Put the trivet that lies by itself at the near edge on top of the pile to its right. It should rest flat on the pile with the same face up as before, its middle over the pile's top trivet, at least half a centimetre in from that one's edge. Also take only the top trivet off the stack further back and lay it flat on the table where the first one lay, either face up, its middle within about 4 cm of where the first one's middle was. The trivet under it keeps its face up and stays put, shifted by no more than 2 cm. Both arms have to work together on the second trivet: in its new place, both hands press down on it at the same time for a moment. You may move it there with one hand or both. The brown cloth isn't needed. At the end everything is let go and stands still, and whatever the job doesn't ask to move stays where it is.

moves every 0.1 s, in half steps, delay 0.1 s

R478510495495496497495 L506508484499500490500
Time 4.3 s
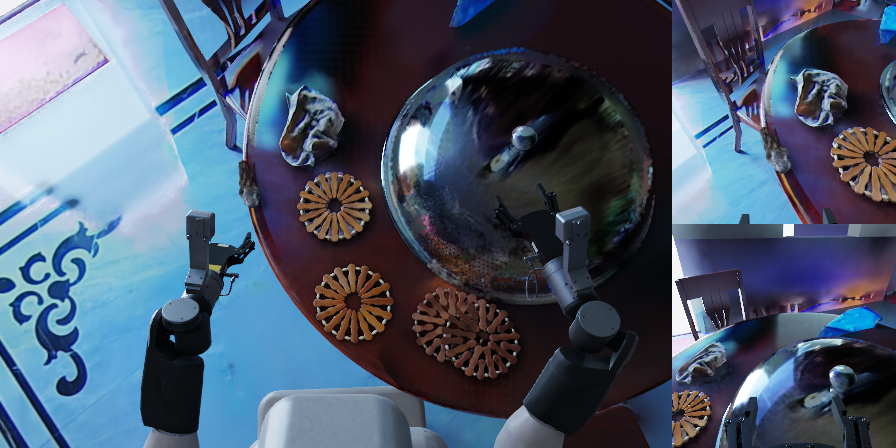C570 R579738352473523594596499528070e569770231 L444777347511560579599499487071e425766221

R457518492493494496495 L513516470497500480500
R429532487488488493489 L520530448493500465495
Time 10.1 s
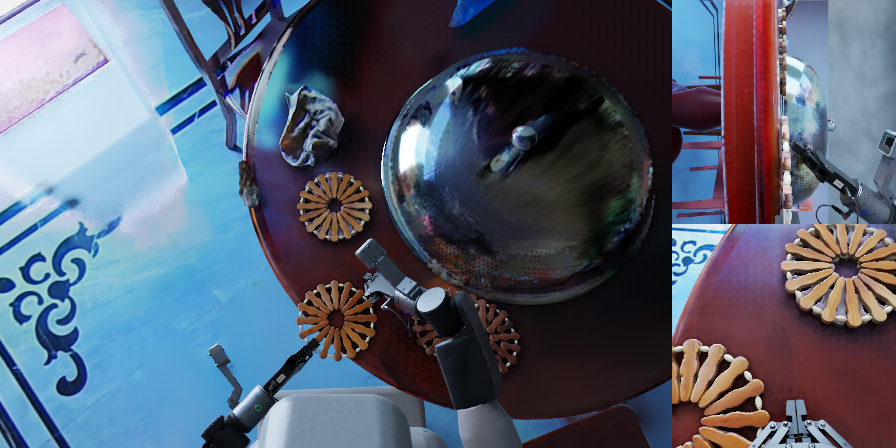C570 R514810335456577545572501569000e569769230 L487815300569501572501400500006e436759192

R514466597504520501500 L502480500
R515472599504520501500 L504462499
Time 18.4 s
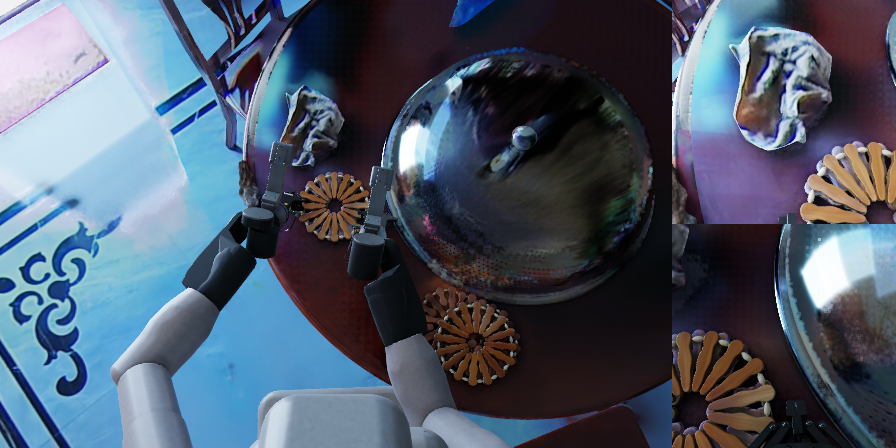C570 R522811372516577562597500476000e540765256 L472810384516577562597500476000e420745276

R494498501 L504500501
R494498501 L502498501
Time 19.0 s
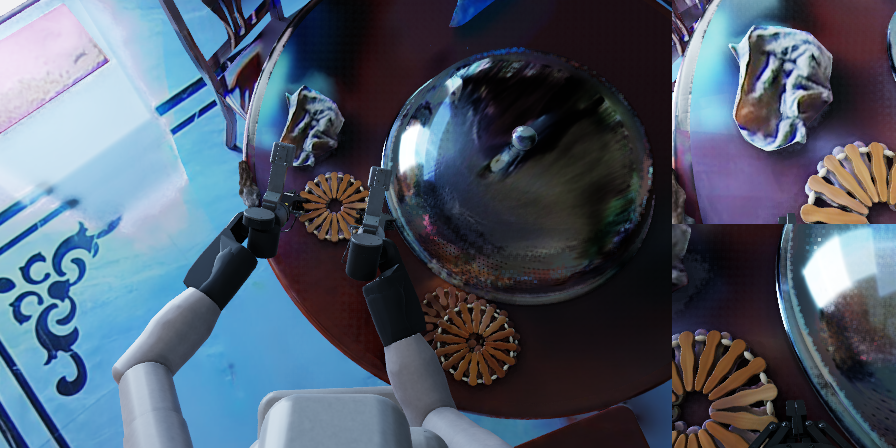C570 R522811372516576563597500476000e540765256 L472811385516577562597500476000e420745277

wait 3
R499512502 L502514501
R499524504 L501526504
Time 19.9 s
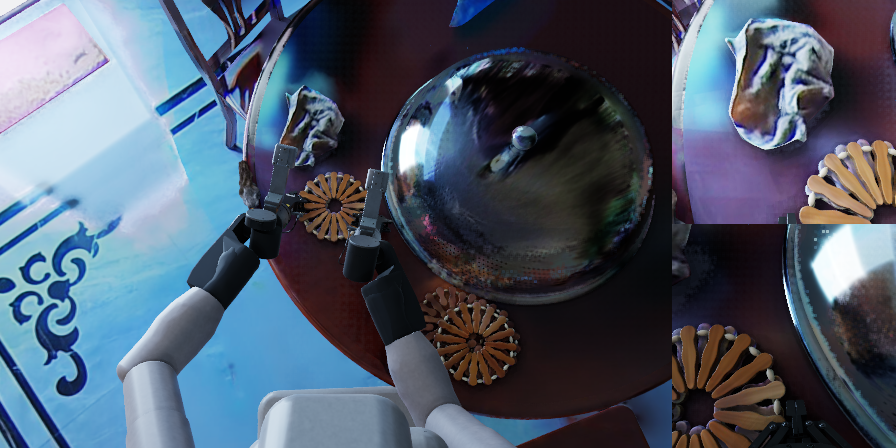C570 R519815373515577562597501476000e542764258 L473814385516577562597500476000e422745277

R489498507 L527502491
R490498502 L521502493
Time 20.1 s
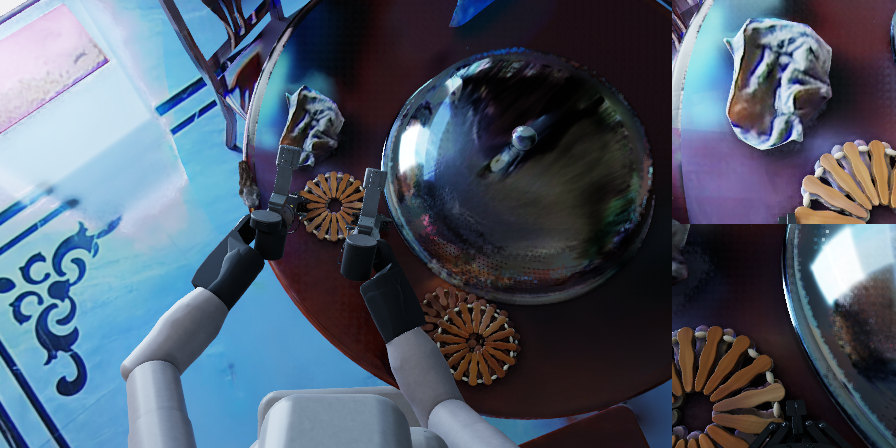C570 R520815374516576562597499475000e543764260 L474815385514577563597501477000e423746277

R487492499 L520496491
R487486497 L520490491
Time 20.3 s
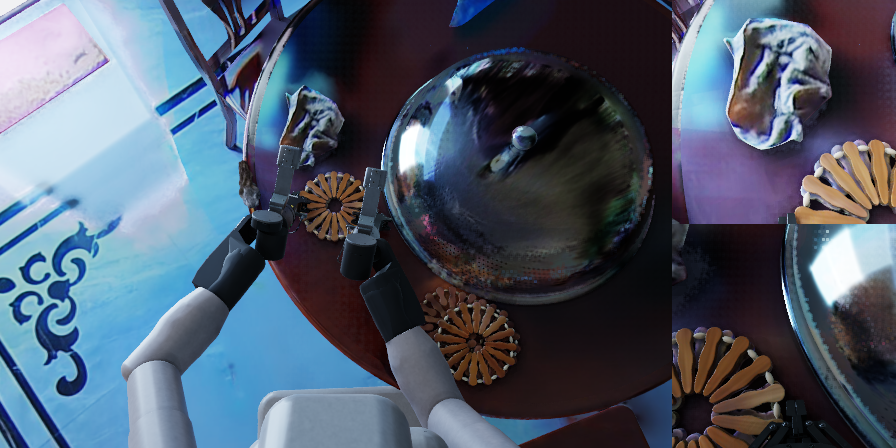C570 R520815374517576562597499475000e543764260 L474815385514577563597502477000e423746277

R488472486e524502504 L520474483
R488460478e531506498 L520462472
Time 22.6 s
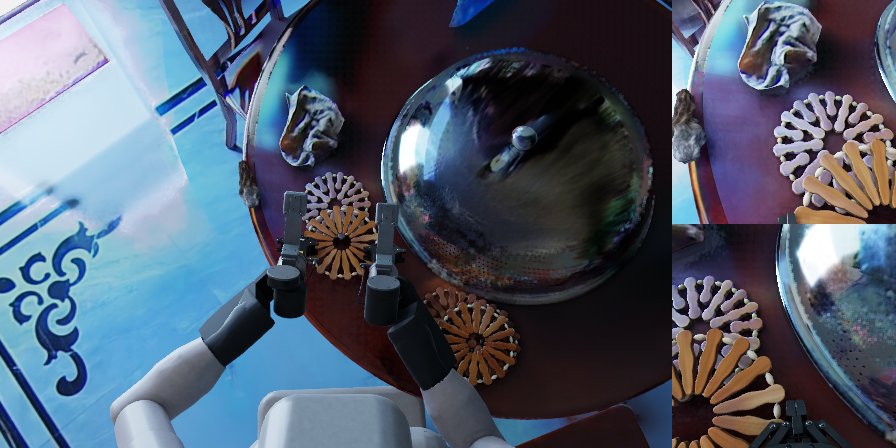C570 R524806350508576565599499489000e562770241 L478807354503576565600503492000e417757258

R507518403499486502500 L538520381497492495500
R507522403499488502500 L537520385498494492500
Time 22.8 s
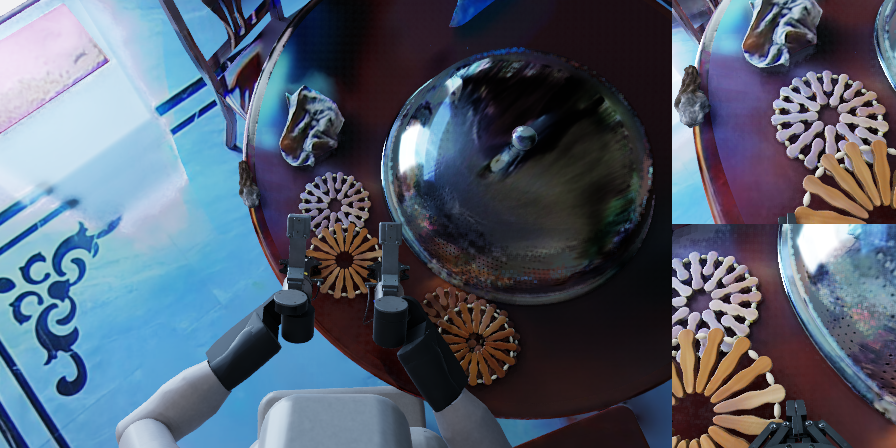C570 R526807341505576565600499493000e568770233 L479808343500576565600503496000e418760250

R503526413496490501500e538486422 L536524398497498495500
R498528420497492503500e528484431 L529526412e514518433
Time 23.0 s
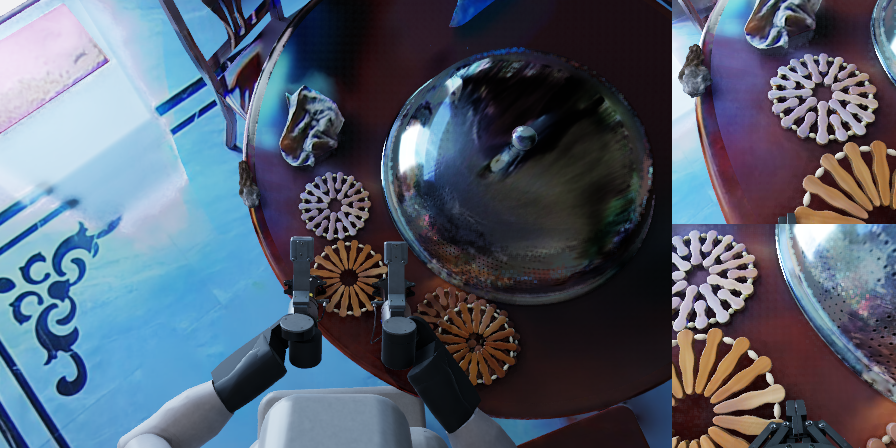C570 R528809332504576565600498496000e574768226 L481810333499576565600502500000e418763244

R494526444497496505500 L526524440497502497500e516516442
R493526463 L524524457496500493500
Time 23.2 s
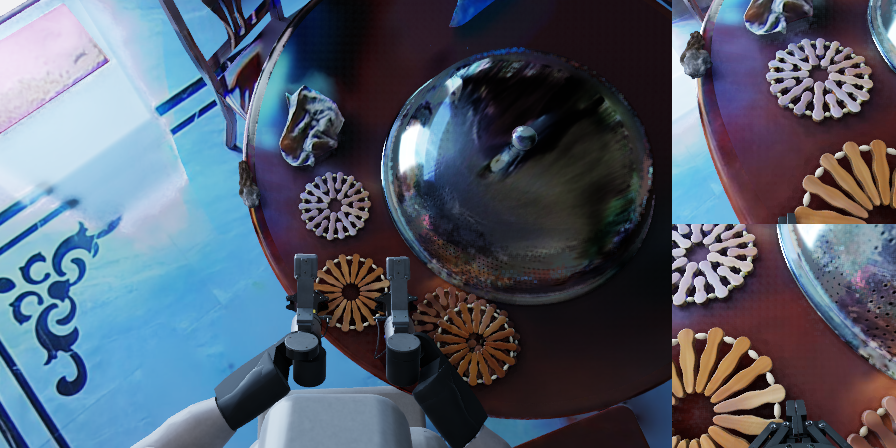C570 R529812326503576565600499497000e576767220 L482812326498576565600503500000e419764238

R487518483 L518518481499500494500
R485518489 L516518488
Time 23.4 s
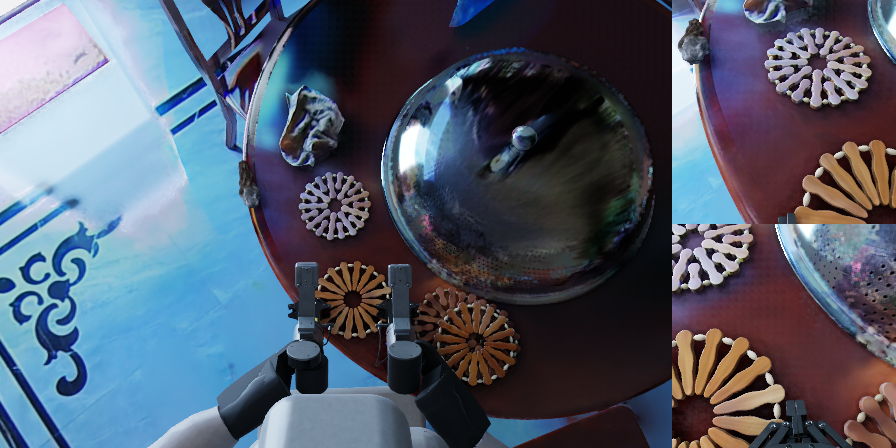C570 R530814323503576565600499497000e577766218 L483814324498576565600502501000e420765235

R499510494 L504510491e505504478
R511504493 L492504492e497500472
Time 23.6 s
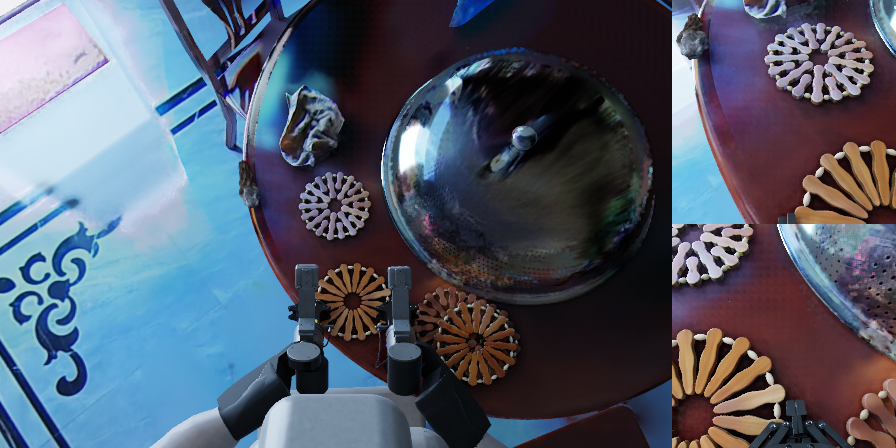C570 R529815323502577564600499498000e578766217 L483816323498576565600502500000e420765234

R509488496500492502500 L494488493499506496500
R506474499502486500500 L495474497500512500500
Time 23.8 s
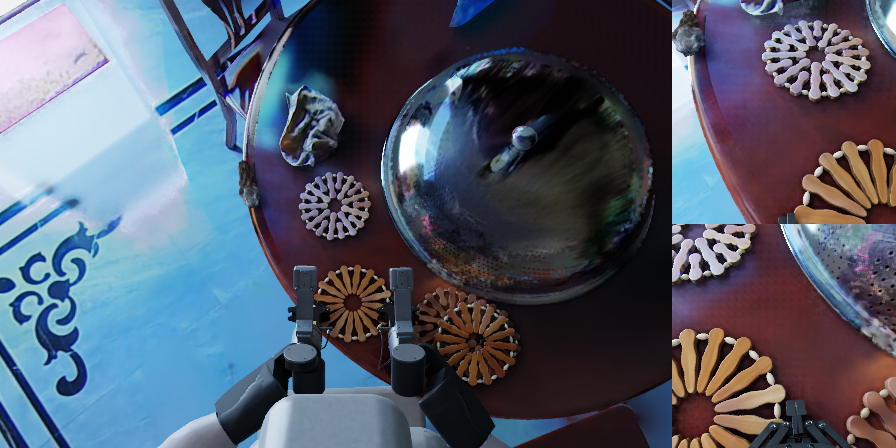C570 R530815322500577564600501500000e580765217 L483816322501577564600500498000e419765232

R482480501501478498500 L521478501500522500500
R459490502500470498500 L544486503502530500500
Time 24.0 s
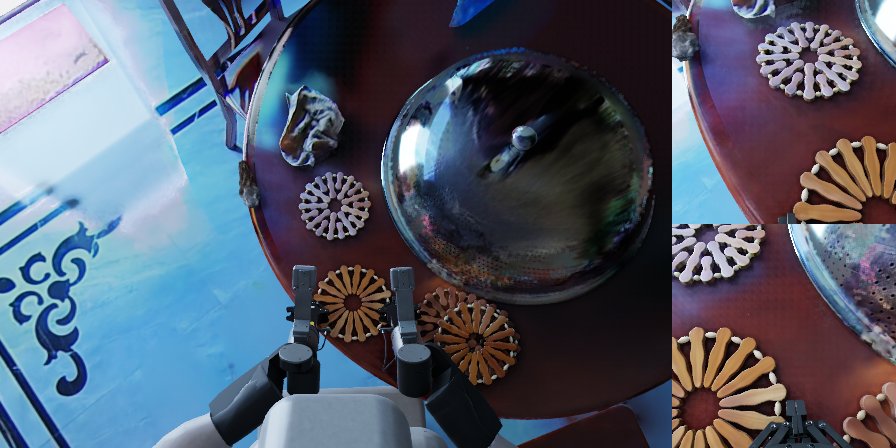C570 R529813322495576564600501506000e583764218 L484814322505577564600500492000e417764232

R463504501500472498500 L537502501500526500500e494496510
R483514504501480498500 L519514501500520502500e491496504
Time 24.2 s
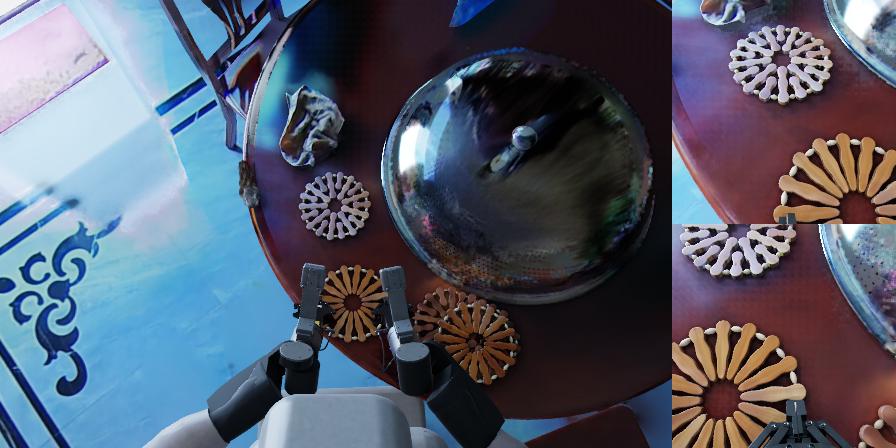C570 R524812322488577563599501517000e585764220 L489813322512577563598500481000e416763234

R496520501501490498500 L504520501500510500500
R504516501 L496518501
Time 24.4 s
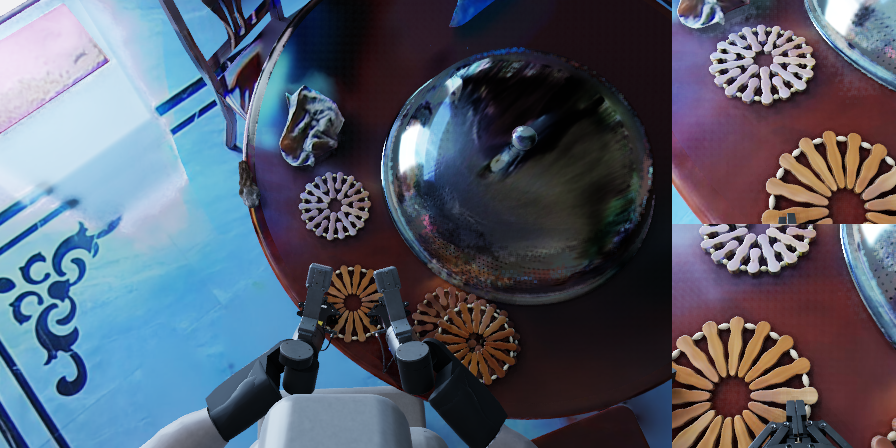C570 R522814322485577563597501523000e587763222 L491814322516577562597499475000e416763234

R504510501 L494510501
R504508499 L495508497
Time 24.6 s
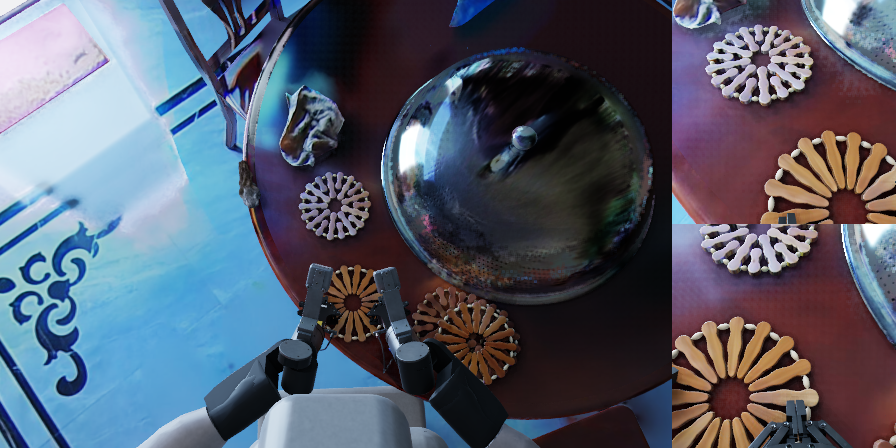C570 R522815322484576563597501523000e588763223 L491815323517576563597499475000e415763235

R505508497 L495508495
R505508497 L495508495
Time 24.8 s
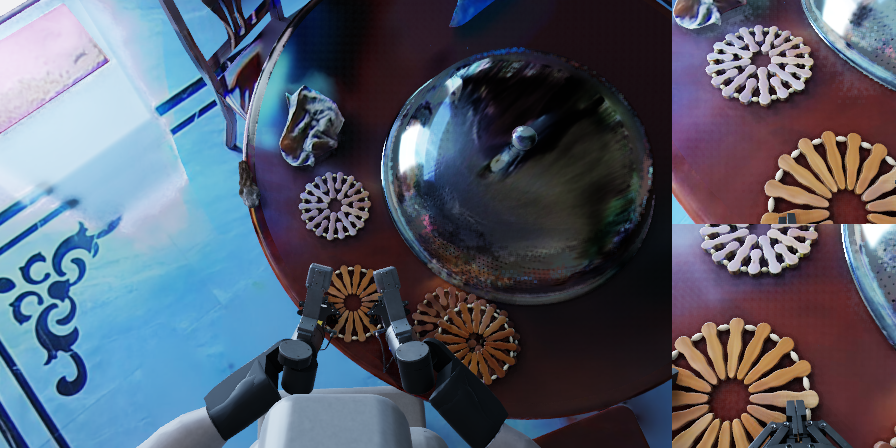C570 R522815323484576563597501523000e588763223 L491815323517576563597499475000e415763235

R505508497 L495508495
R505508497 L495508495
R505508497 L495508497
R505508497 L495508497
R505508497 L495508497
R505508497 L495508497
R505508497 L495508497
R505508497 L495508497
R505508497 L495508497
R505494495 L495494495
R505480495 L495480495
R505448486 L495448487
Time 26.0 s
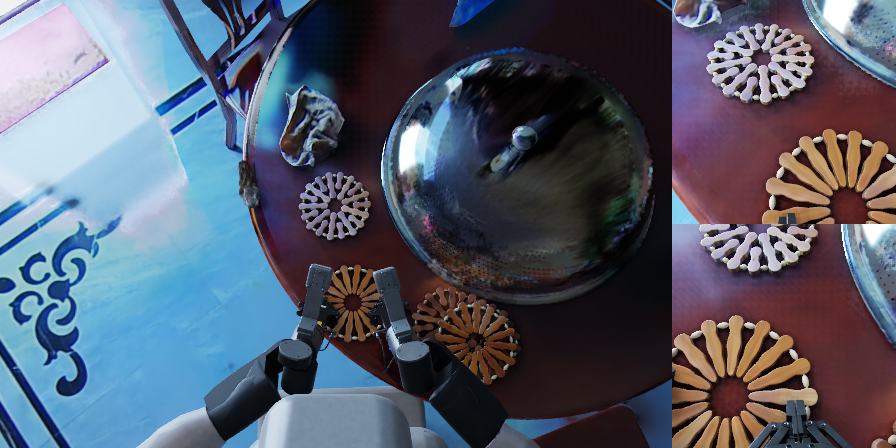C570 R522814322485577563597500524000e588763222 L490815322516577562597500475000e415763235

R507422480 L495418481
R507424469 L495420472
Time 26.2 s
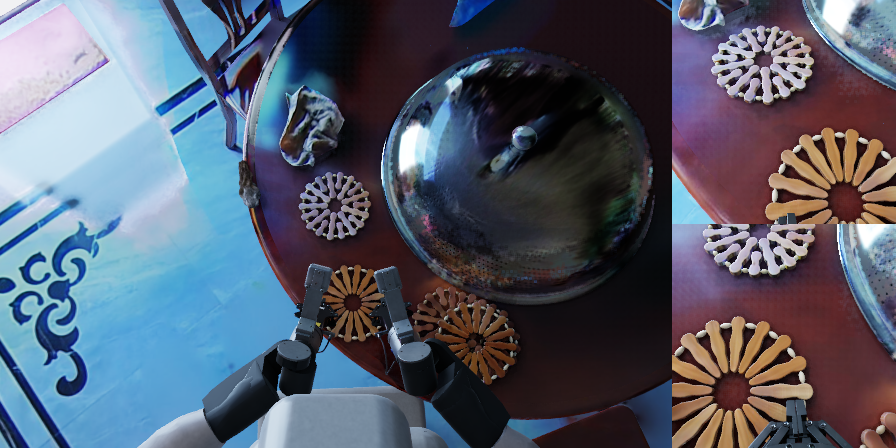C570 R523808320485577562597499524000e588762221 L489809320516578561597501475000e414762234

R507436463 L494432467e504504460
R504466474 L495462479e507504469
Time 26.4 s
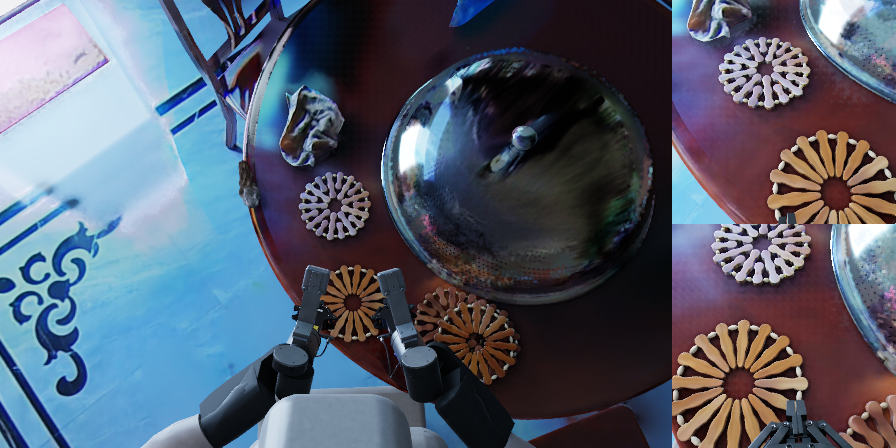C570 R524801317485577563597499524000e588762218 L488802317516577562597501474000e414762231

R502490493 L500486494
L500494502
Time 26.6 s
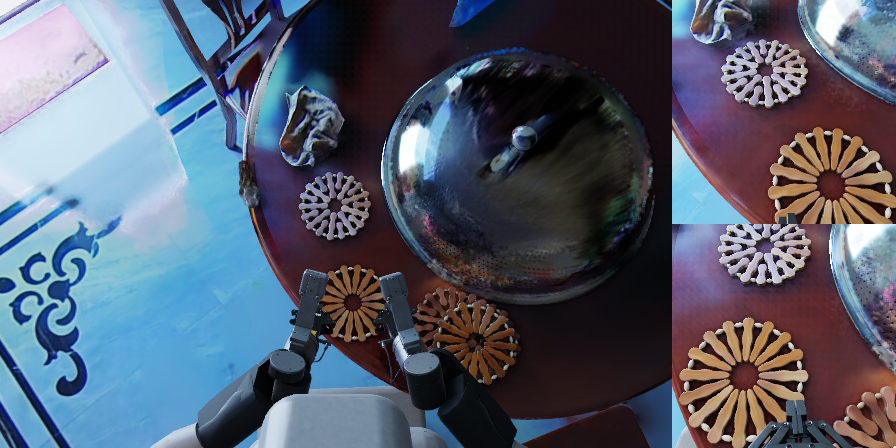C570 R524798315485576563597500524000e588761216 L488799315516577562597500474000e414763228

L500492502
L500492502
L501494504
L501494504
L501494504
L501494504
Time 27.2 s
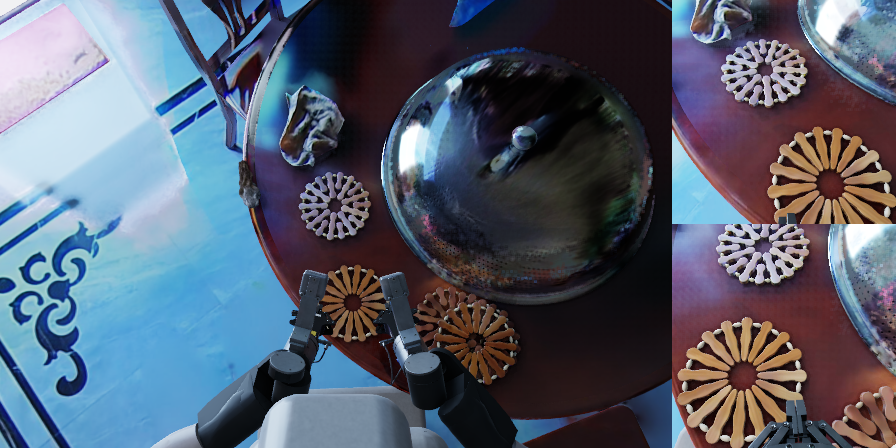C570 R524798315485576563597500524000e588761216 L488799315516577562597500474000e414763228

L501494504
L501494504
L499494502
L499496502
hold
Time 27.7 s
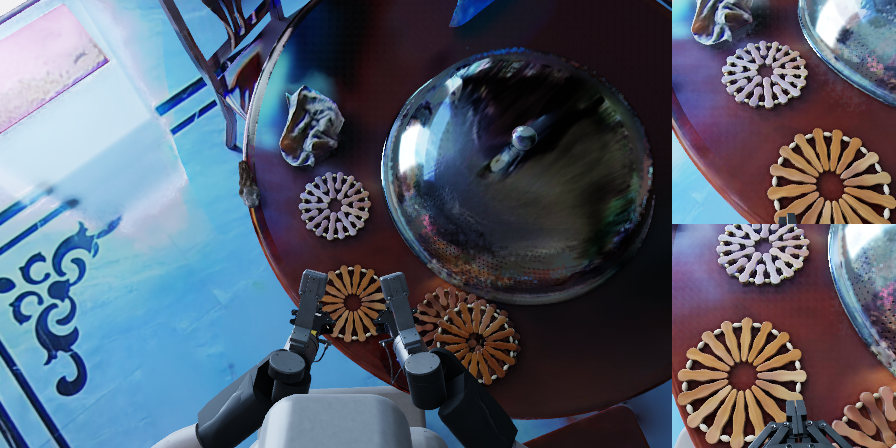C570 R524798315485576563597500524000e588761216 L488799315516577562597500475000e415763228

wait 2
R500500498500500500540 L500498500500498500540
R500500498500500500540 L500500500500500500540
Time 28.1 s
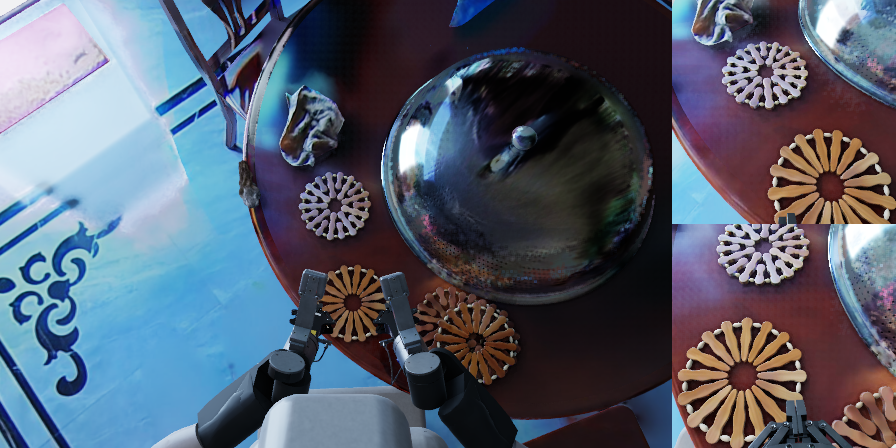C570 R524798315485576563597500524004e588761216 L488799315516577562597500475005e415763228

R500500500500500500540 L502500500500500500540
R500500500500500500540 L500500500500500500540
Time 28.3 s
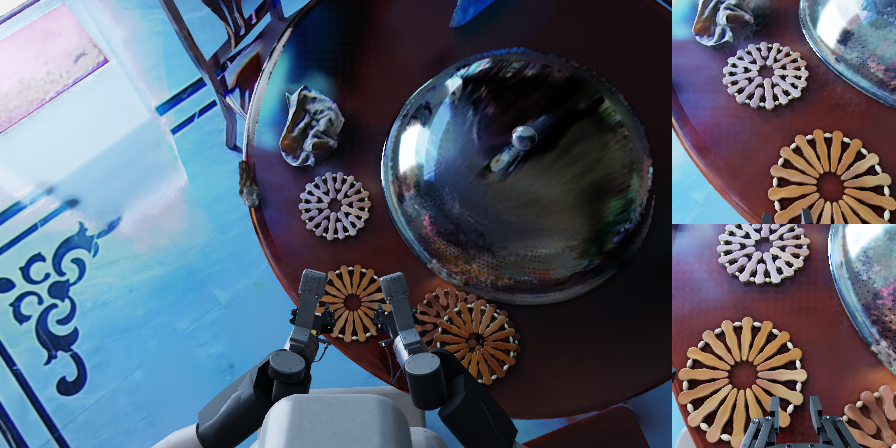C570 R524798315485576563597500524035e588761216 L488798315516577562597500475036e415763228

R500500500500500500529 L502500500500500500528
R500500500500500500515 L502500500500500500514
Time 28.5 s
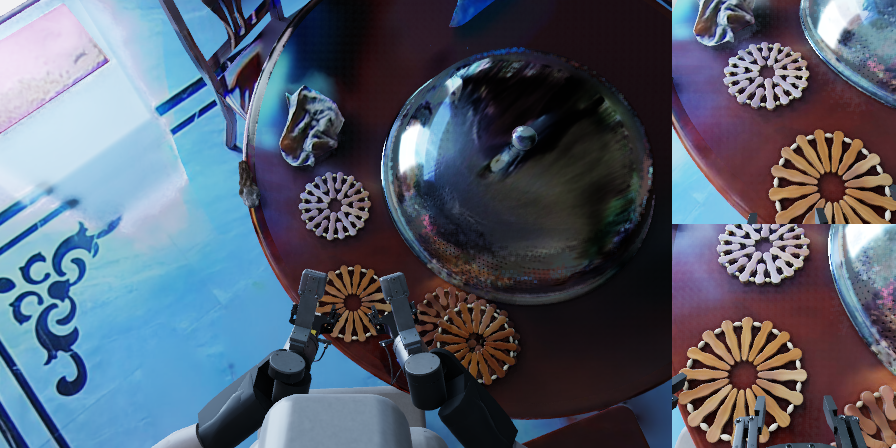C570 R524798315485576563597500524060e588761216 L488798315516577562597500475062e415763228

hold
hold
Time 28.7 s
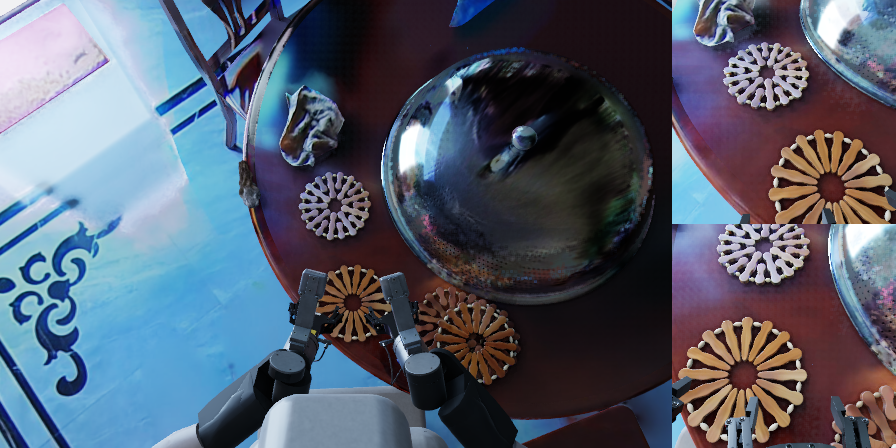C570 R524798315485576563597500524069e588761216 L488798315516577562597500475069e415763228

hold
hold
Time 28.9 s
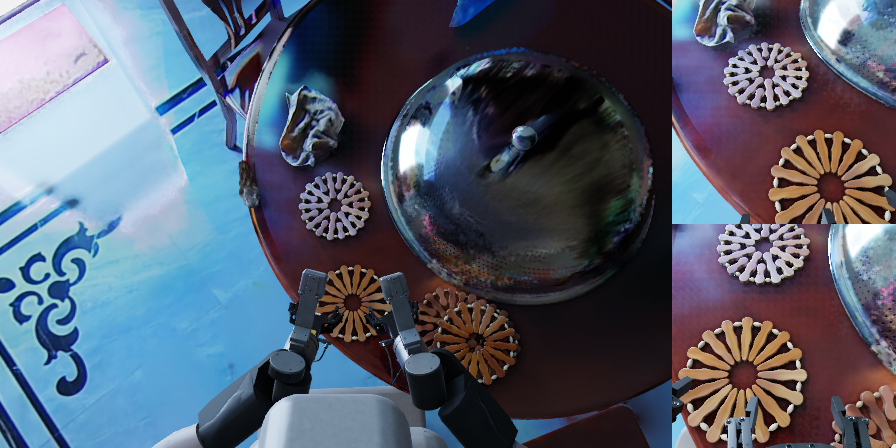C570 R524798315485576563597500524069e588761216 L488798315516577562597500475070e415763228

hold
hold
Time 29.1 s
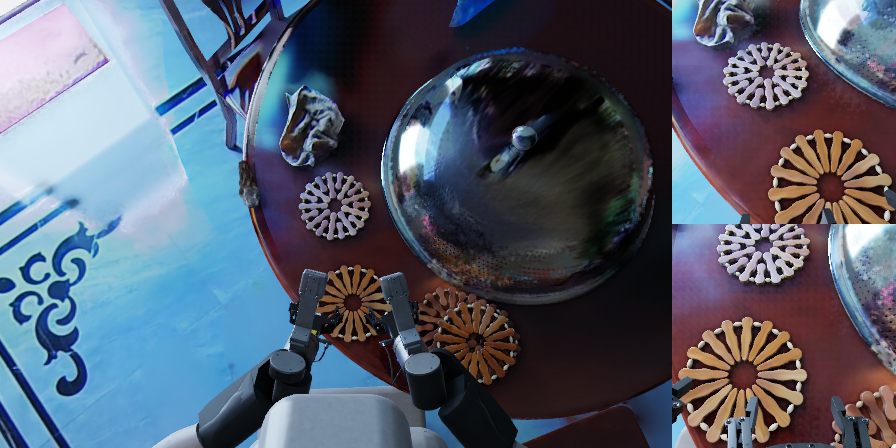C570 R524798315485576563597500524069e588761216 L488798315516577562597500475070e415763228

hold
hold
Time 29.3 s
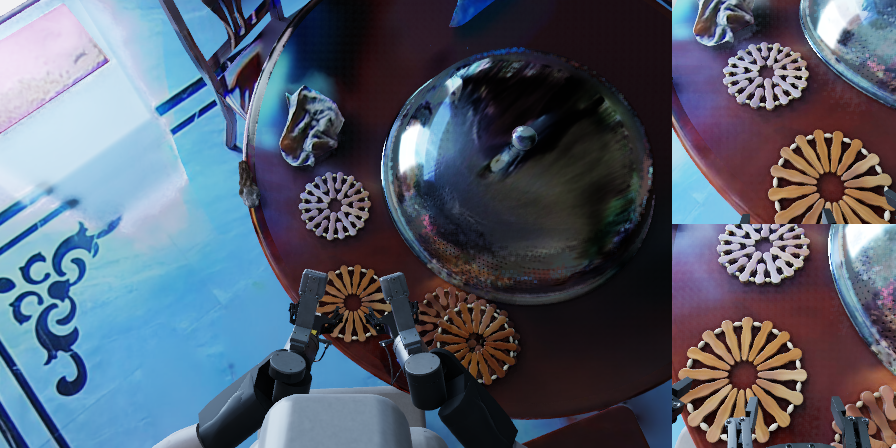C570 R524798315485576563597500524069e588761216 L488798315516577562597500475070e415763228

hold
hold
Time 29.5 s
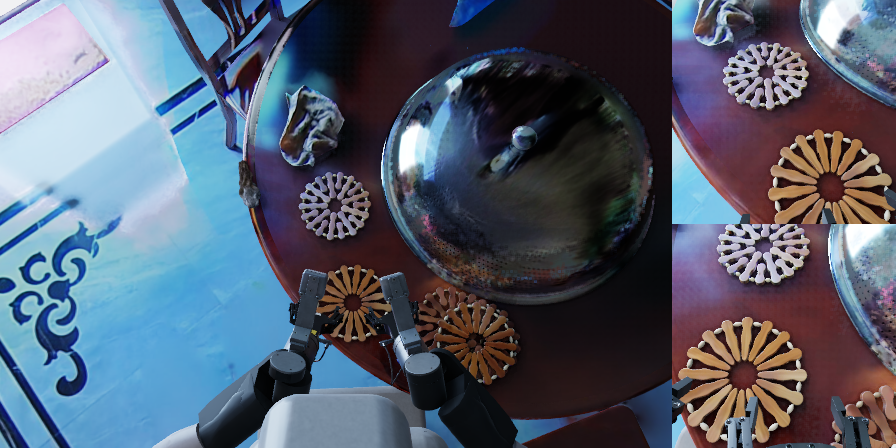C570 R524798315485576563597500524069e588761216 L488798315516577562597500475070e415763228

hold
hold
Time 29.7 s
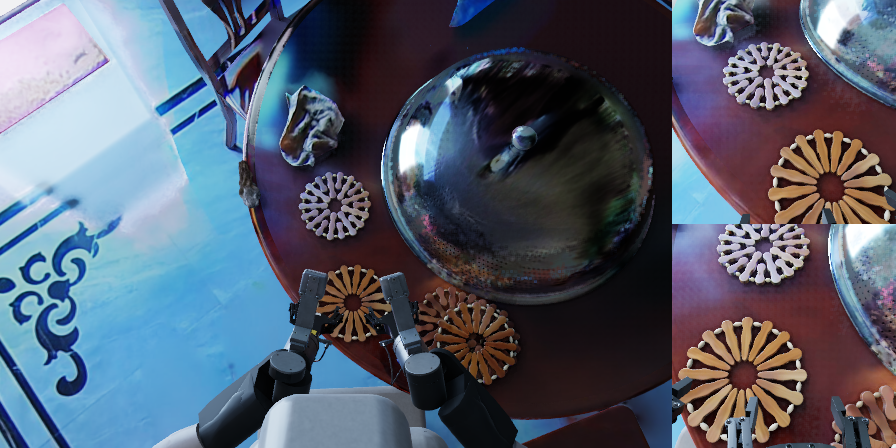C570 R524798315485576563597500524069e588761216 L488798315516577562597500475070e415763228

hold
hold
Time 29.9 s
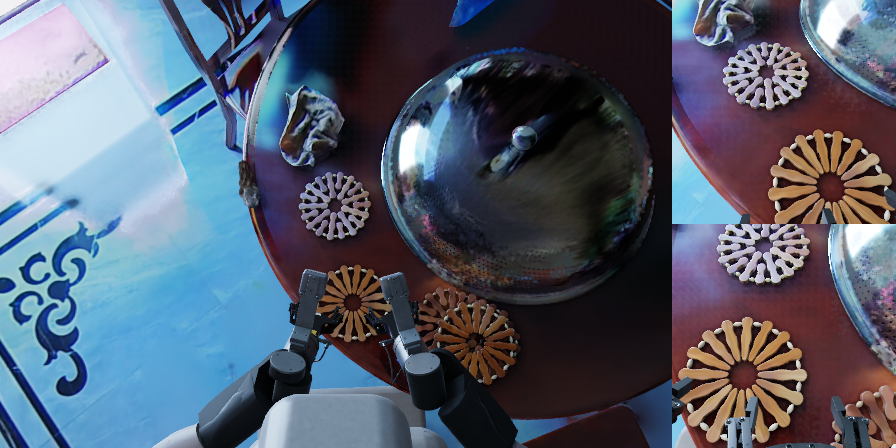C570 R524798315485576563597500524069e588761216 L488798315516577562597500475070e415763228

done
